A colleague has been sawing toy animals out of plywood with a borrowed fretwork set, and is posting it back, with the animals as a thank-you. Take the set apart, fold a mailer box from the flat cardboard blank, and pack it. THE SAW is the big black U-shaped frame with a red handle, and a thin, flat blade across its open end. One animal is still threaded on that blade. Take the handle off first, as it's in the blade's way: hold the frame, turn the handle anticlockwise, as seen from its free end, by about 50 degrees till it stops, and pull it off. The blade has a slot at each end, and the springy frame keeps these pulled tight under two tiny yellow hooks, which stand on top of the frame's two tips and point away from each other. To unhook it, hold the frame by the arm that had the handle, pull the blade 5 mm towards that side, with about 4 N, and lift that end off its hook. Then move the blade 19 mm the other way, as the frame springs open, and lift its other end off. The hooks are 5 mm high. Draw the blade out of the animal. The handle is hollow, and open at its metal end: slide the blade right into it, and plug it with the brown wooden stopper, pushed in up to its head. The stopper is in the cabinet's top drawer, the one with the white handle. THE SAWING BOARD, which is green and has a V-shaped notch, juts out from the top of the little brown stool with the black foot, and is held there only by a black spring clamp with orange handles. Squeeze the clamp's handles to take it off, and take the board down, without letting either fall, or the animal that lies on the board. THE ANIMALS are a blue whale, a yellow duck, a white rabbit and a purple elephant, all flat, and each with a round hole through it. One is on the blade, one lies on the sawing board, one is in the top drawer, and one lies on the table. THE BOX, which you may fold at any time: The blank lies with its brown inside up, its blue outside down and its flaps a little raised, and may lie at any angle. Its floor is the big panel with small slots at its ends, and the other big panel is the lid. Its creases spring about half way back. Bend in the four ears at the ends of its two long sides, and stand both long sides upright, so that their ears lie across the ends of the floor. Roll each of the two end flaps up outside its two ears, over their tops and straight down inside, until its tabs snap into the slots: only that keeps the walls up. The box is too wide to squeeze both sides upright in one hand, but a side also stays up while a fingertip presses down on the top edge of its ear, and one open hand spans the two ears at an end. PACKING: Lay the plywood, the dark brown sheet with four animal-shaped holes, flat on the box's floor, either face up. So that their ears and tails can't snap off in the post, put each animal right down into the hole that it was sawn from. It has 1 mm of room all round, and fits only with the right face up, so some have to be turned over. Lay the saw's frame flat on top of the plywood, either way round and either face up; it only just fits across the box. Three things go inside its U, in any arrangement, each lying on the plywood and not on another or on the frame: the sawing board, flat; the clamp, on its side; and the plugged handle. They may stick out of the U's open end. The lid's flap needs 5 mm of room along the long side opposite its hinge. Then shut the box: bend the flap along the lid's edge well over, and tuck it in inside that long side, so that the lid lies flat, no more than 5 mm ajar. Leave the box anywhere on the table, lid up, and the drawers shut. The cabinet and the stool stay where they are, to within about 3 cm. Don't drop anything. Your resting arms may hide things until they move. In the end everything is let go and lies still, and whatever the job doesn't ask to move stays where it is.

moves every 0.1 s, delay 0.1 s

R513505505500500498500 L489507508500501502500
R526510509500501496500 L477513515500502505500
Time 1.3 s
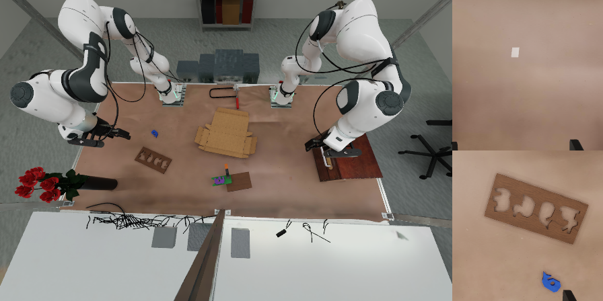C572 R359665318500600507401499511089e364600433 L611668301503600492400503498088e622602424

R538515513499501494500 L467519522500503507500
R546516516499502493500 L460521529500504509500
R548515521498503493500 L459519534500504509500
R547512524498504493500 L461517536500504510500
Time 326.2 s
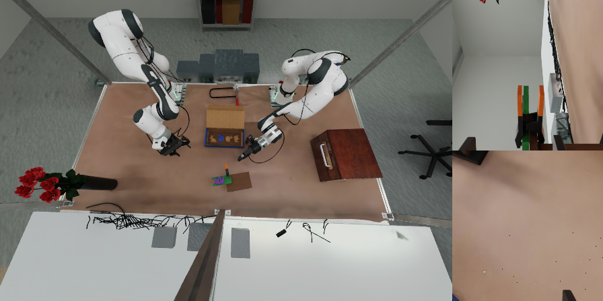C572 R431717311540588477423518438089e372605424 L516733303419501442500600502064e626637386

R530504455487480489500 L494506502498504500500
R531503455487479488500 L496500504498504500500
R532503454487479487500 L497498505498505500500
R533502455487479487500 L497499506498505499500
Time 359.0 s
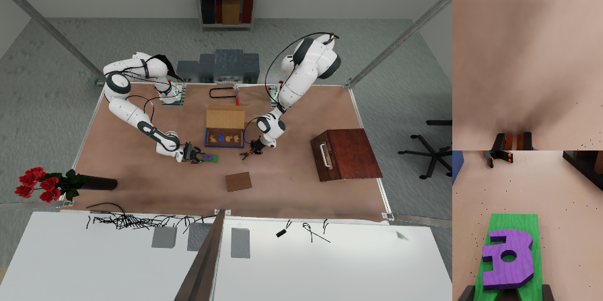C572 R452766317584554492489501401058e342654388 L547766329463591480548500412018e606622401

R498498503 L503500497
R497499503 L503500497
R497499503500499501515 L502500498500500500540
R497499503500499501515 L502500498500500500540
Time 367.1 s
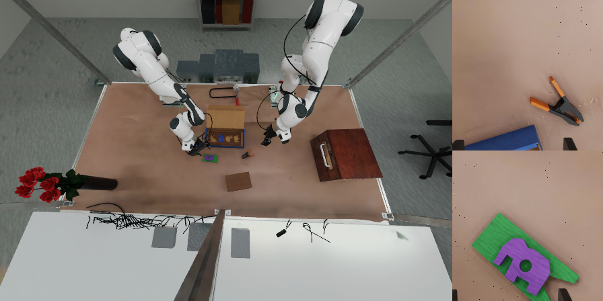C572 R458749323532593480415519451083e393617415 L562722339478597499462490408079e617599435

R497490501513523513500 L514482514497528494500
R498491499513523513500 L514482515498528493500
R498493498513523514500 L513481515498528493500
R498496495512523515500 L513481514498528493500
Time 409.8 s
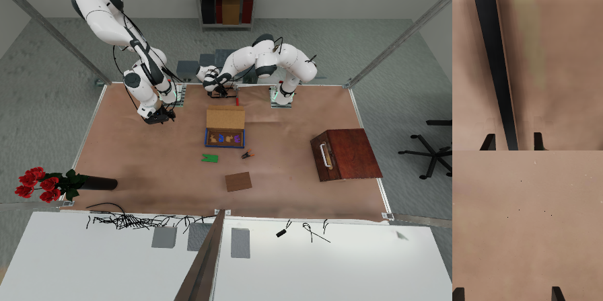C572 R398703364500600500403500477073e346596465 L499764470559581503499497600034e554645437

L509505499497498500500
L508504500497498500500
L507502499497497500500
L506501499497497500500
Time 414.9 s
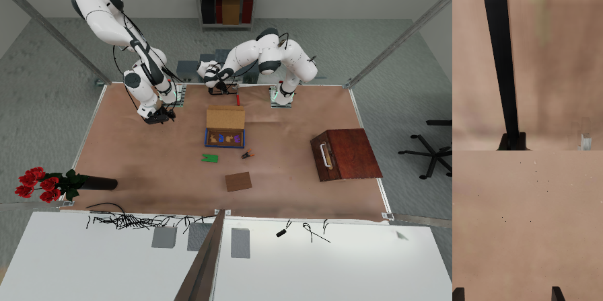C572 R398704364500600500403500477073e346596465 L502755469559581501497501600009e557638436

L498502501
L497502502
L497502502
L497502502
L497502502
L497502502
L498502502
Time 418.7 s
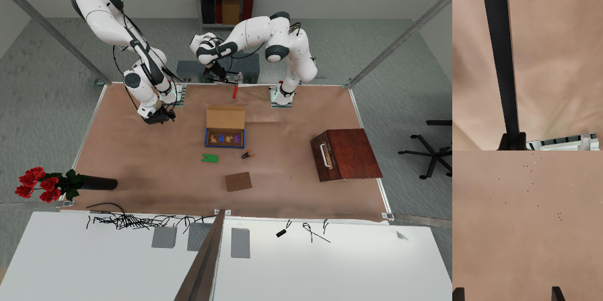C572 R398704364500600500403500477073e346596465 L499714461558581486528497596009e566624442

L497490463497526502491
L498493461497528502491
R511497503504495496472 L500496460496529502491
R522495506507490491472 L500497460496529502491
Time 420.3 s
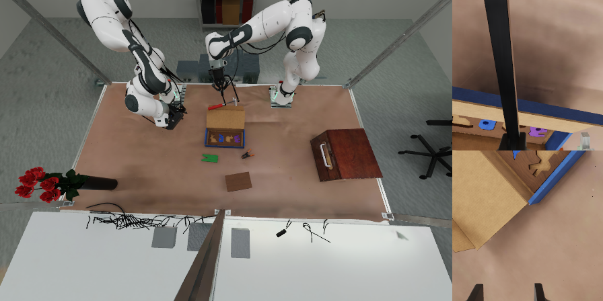C572 R428695373531586541434550444046e362596448 L489713428515584447597498524009e586607441

R535490507513481486500 L505496464494531502491
R535490506513481486500 L506497465494531502491
R535491506512481486500 L507501466494530501491
R534491505512481485500 L507504467494530501491
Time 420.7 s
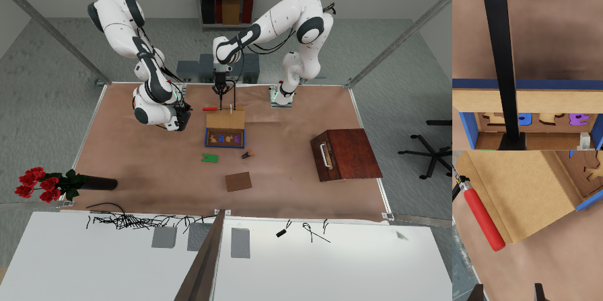C572 R439692377533575557453566441046e376599441 L487714418497584446600500495009e594603443

R530498506511484487500 L507508468494530501491
R526504507510487488500 L507511468494530501491
R519515509507491491500 L509508477495521500491
R513519511505495494500 L510504487496513500491
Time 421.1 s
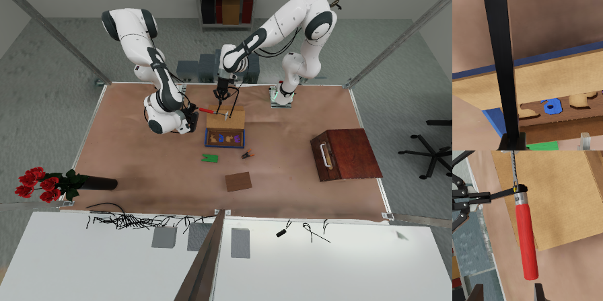C572 R448693379531566569469575442046e388604434 L485717409481583448595502468009e599601444

R508519512504497495500 L509499496496507500491
R505509508503499495500 L507496501496505501491
R504507507502500495500 L507495502496504501491
R503507506501501495500 L508496502495504500491
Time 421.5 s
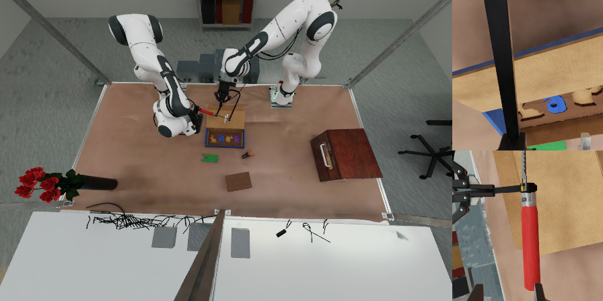C572 R451700382528563572473577443046e393607432 L486718407478583449593501462009e600601443

R503508507501502495500 L508496501496503500491
R503508508501502495500 L507497500497502500491
R503507508501502495500 L504497499
R503506507501501495500 L502499498
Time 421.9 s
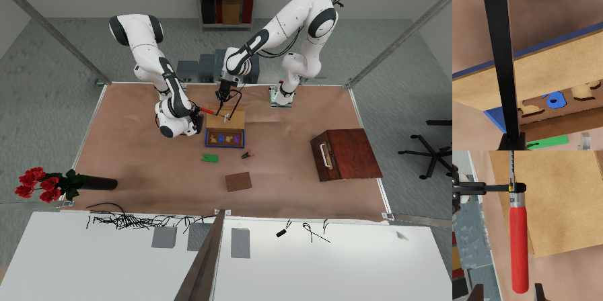C572 R451704383528563572473577443046e394607432 L488717407477581446591499459009e602600446

R503505507501501496500
R504505507501501496500 L498502499
R504503506501501496500 L497502500
R503501505501501496500 L497502501
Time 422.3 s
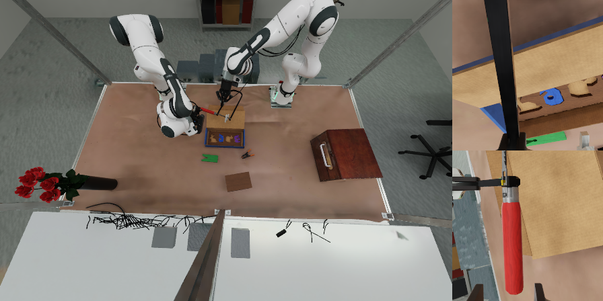C572 R452705384528563572473577443046e394607432 L488717406477581446591499459009e602599447

R502499504501501495500 L497502502
R502498503501501495500 L497502502
R502498503501501496500 L497502502
R502498503501502496500 L497502501
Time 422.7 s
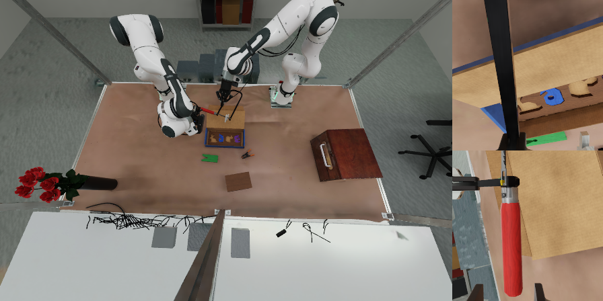C572 R452706385528563572473578443046e394607432 L488717407476581446591499459009e602599447

R501498502501502496500 L497502501
R500498502501501497500 L497502500
R499497502 L497502500
R500496502 L497501500
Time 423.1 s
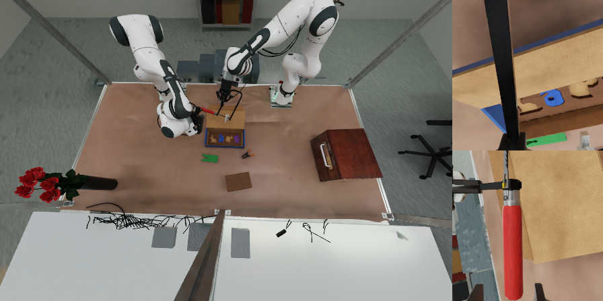C572 R452707385531561572475579444046e394607431 L488717407477581446591499459009e602599446

R501496502 L497500500
R501496502 L498499499
R500496502
R500496501
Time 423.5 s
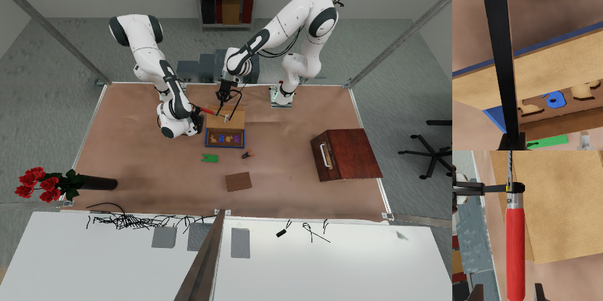C572 R453706385531561573475579444046e393607431 L488717407476581447591500459009e602600446

R499497501
R499499501
hold
hold
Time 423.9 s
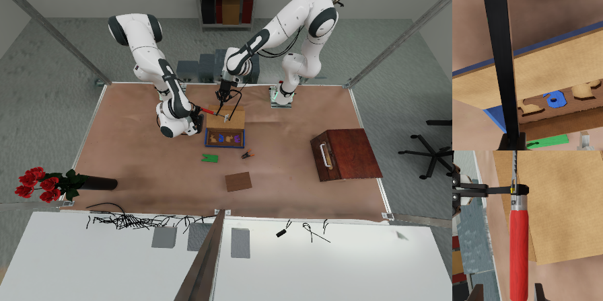C572 R453705385532561572476579444046e393606432 L487717407476581447591500459009e602600446

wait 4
R507509505
R514518511
R520525516
R523527518
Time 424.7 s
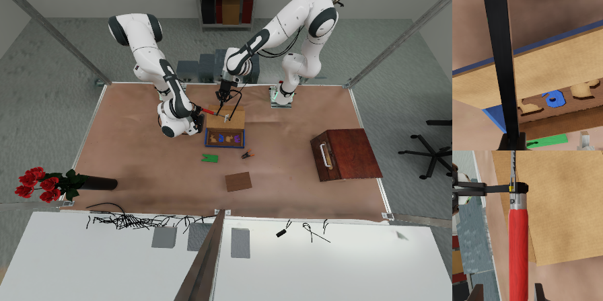C572 R455708388531561573476579444046e393607432 L488717407476581447591500460009e602600446

R519523514
R516521512
R513519508
R511516505
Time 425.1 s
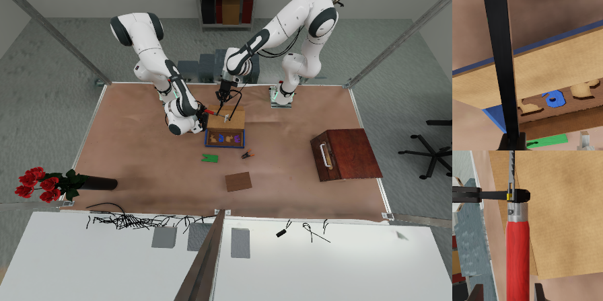C572 R459713393531561573476579444046e395607433 L488717407476581447591500460009e602600446

R509516505
R508515504
R508514504
R508514505
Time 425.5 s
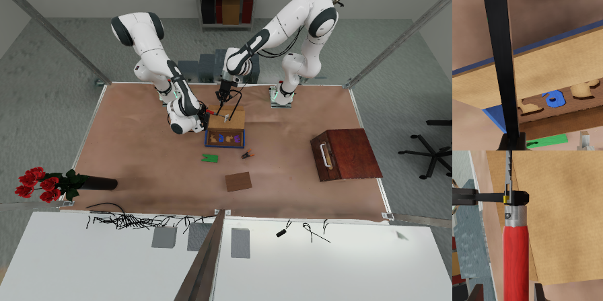C572 R460715395531561573476579444046e395607433 L488717407476581447591500460009e602600446

R508514505
R508514505
R507512504
R506510501
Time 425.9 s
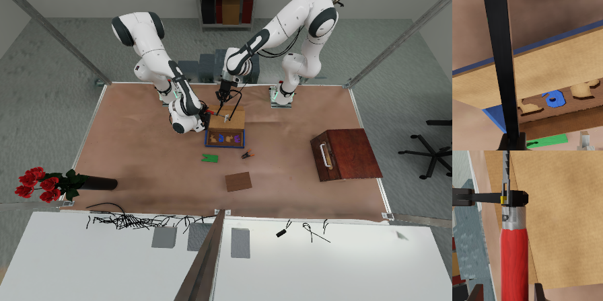C572 R461717397531561573475579444046e395607434 L488717407476581447591500460009e602600446

R505508499
R505507498
R505507498
R505507498
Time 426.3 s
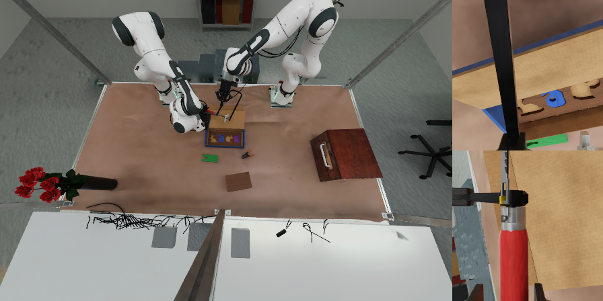C572 R462718398531561573475579444046e396607434 L488717407476581447591500459009e602600446

R504507498
R502507498
R501506498
R500503497
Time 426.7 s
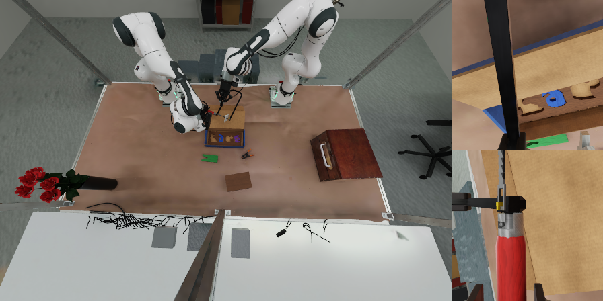C572 R463719398532561573474579444046e397607434 L488717407476581447591500459009e602600446

R500501497
R500499496
R501498497
R500498498
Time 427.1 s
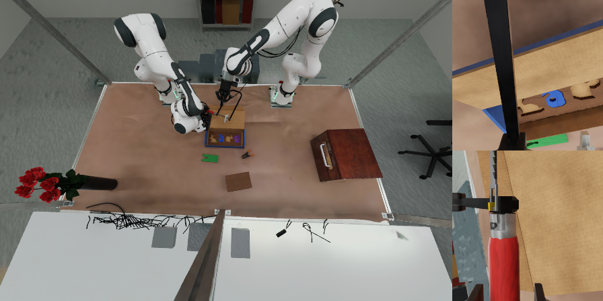C572 R463720397532561572475579444046e397608433 L488717407476581447591500459009e602600446

R500498500
hold
hold
R499499502
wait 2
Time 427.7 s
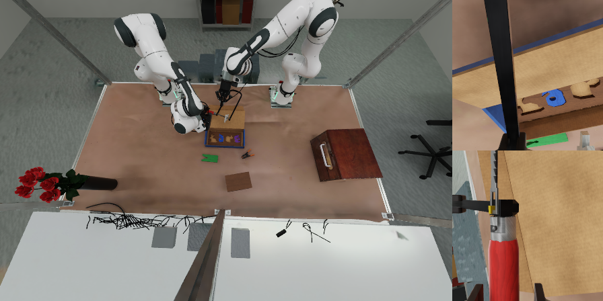C572 R463719397532561572475579444046e397608433 L488717407476581446591500459009e602600446

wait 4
R500498500
hold
hold
R500499500500501500460
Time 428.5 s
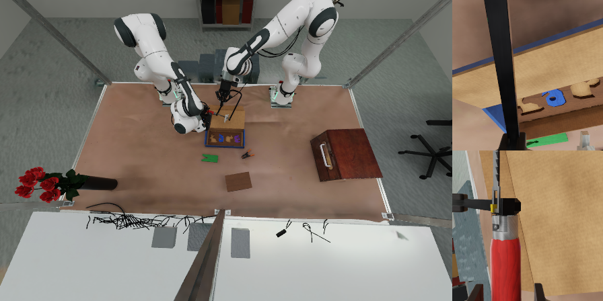C572 R463719397532561573475579444046e397608433 L488717407476581446591500459009e602600446

R500499500500501500460
R500499500500501500460
R500499501500500500471
R500499501500500500477
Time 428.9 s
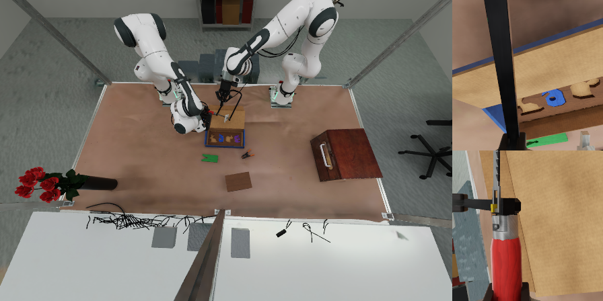C572 R463719397532561573475579444024e397608433 L488717407476581446591500459009e602600446

R500499501500500500477
R500499501500500500477
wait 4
R500499500493500503490
R499500500486500507490
R499500500479501510490
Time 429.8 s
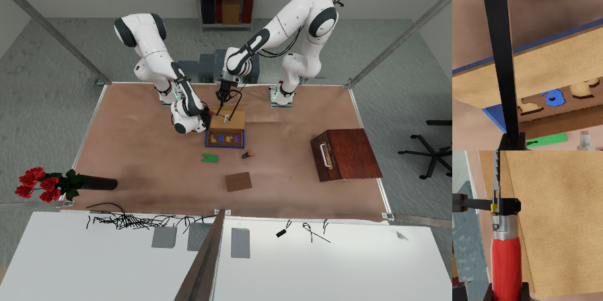C572 R463720397531564571475577442024e396607435 L488717406477581446591499460009e602600446

R497499501475501512490 L498499502
R494497502473502511490 L496497503
R493496502474502510490 L495496503
R493496502474502509490 L495496503
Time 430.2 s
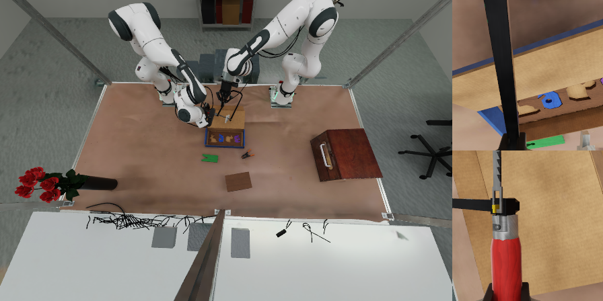C572 R464720396522580555467560427024e391602441 L489718406478581446592499460009e602600446

R494497502474501509490 L495497503
R494498501474501509490 L496498502
R495499500474501509490 L496499501
R496499500474501509490 L497499501
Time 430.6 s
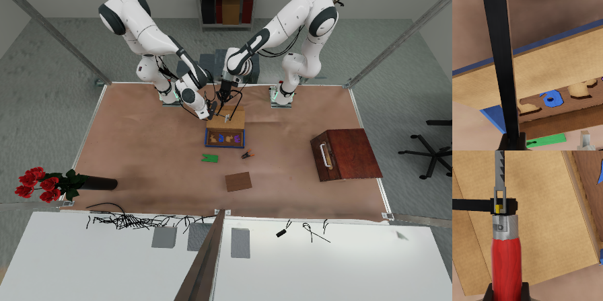C572 R463720396512593533462535415024e382598447 L488717407477581446591499459009e602599446

R496500499474500509490 L497500500
R496500499474500509490 L498500500
R496500499474500508490
R497500499474500508490
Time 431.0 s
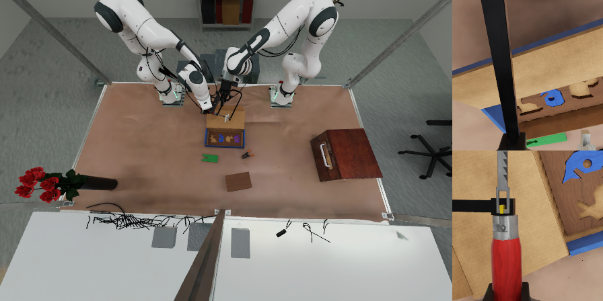C572 R463720395501600508459508409024e377596451 L488717407477581446591499459009e602599446

R497500499475500508490
R498500500482500505490
R498500500490500502490
R496500500496499499490
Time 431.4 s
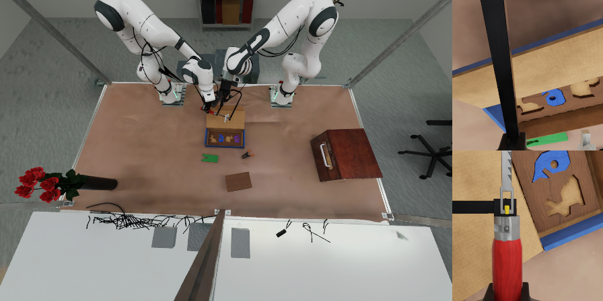C572 R462720395491599486459484410023e375596453 L488717407476581446591499459009e602599446

R495499501500499497490 L500502499
R493499502502499497490 L500502499
R491499503503499496490 L500502499
R489499504504499496490 L500502499
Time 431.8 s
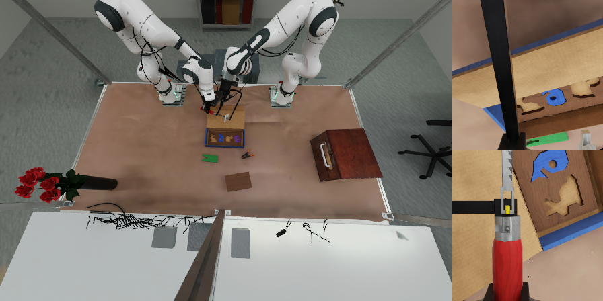C572 R462720395491599487459484410023e375596453 L488717407476581446591500459009e602599446

R487500505505499496490 L501503499
R485500506504498496490 L502503499
R483500507503498497490 L503504499
R482500508502498498490 L504504499
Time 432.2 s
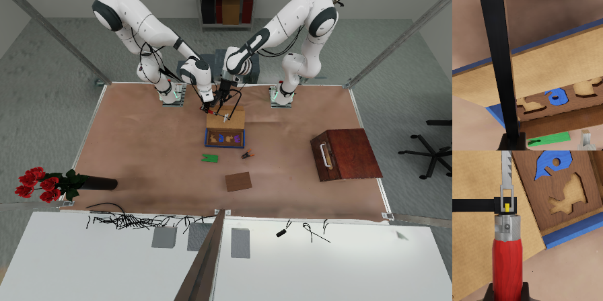C572 R460720396494599490459488410023e373595453 L487716407476581447591500459009e602600446

R482499508 L504503499
R484498507 L504503499
R485498506 L503502499
R486496506 L503502500
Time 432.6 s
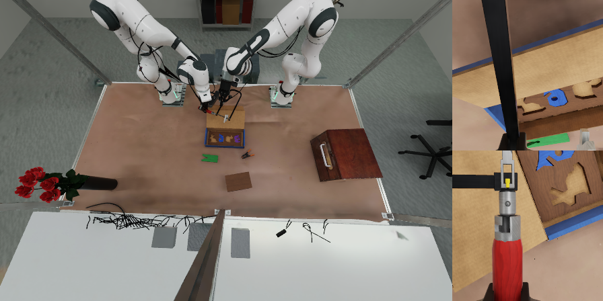C572 R457721397493599491458489410023e370595454 L487717407476581447591500459009e602600446

R489495505500498498490 L502501501
R492495504499498497490 L502501501
R494495502499498498490 L501501501
R495495501499498498490
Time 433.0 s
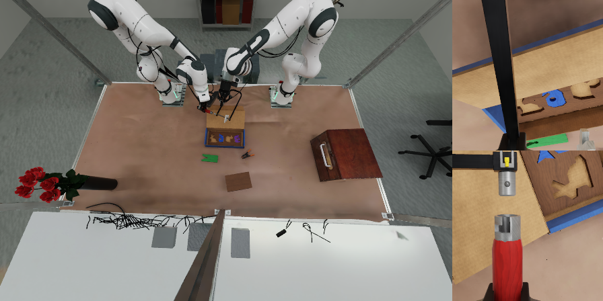C572 R455721398493599492458490410023e369595454 L488717407477581447591500459009e602600445

R496495500499498498490
R496495500499498498490
R497495500499497498490
R497496501499498498490
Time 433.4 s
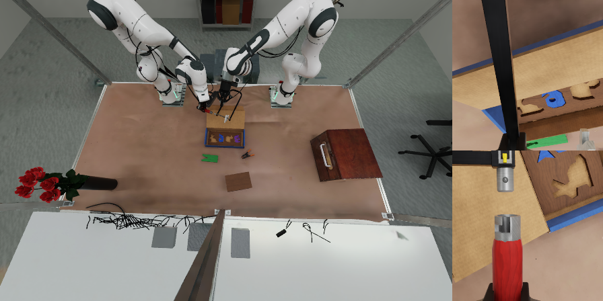C572 R454720398494600492458491410023e367595454 L488717407477581447591500459009e602600445

R498498501
R500499500
R501501500
R502501499
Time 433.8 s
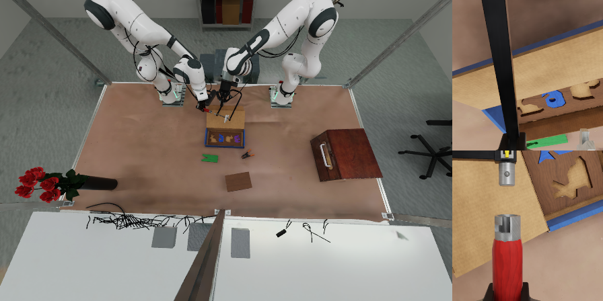C572 R453719399496600491459491409023e365595455 L488717407477581447591500459009e602600445

R502502499
R501502498
R501502498
R501502498
R501502498
R501502498
R501502499
R501502499
R502502499
R501502499
R502502499
R502501499
R502500499
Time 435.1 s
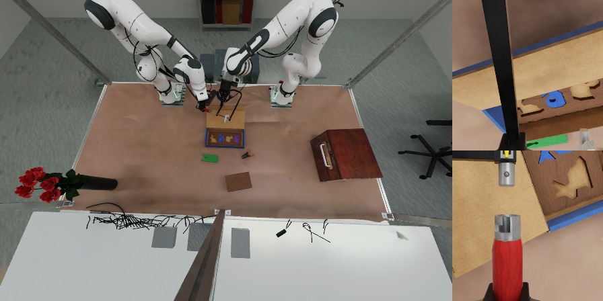C572 R453720399496600491459490409023e365595455 L488717407477581447591500459009e602600446

R502500499
R501499499
hold
hold
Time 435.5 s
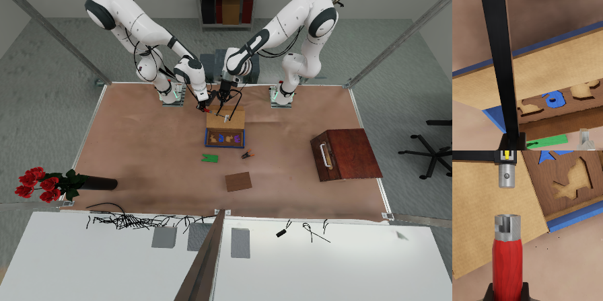C572 R454720399496600491459490409023e365595455 L488717407477581447591500459009e602600446

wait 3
R485496501500498501490
R471492502500496501490
R465491503501495500490
R461491495502489499490
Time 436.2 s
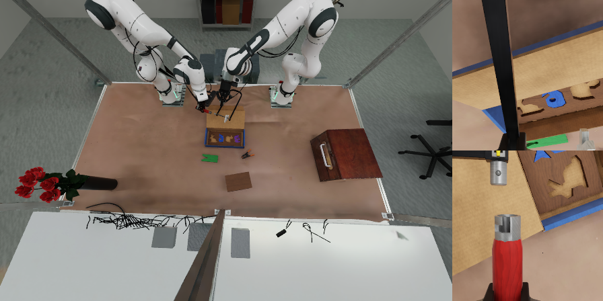C572 R452720397494599490460489409023e365595455 L488717407477581447591500459009e602600446

R460492486503484498490
R462493481503483498490
R462496477503482498490
R464499475503480498490
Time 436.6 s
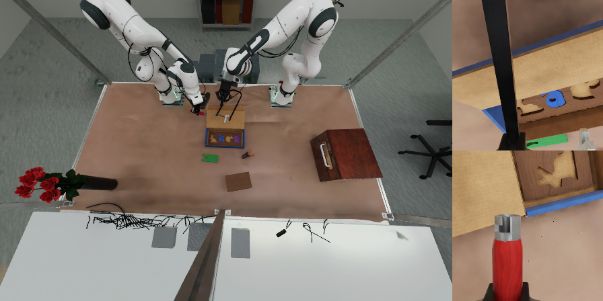C572 R441719389494599491475490404023e360595455 L488717407477581446591500459009e602600446

R469500478503481498490
R470504477503481498490
R471508476502480498490
R474511476502481498490
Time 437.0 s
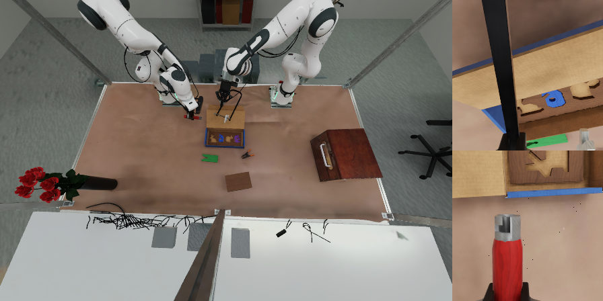C572 R432720380496600493493493401023e358595454 L488717407477581446591500459009e602600446

R474518475502481498490
R475524474502482499490
R476529473502482499490
R477533473503483499490
